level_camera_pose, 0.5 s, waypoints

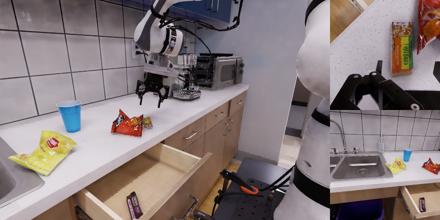R -68 232 777, -20 98 -8, -96 -21 -17, 76. Camera 508, 0 31 95, 100 0 0
R483558444480598492404479483076

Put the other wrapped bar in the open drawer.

R477575449503599489403500477076
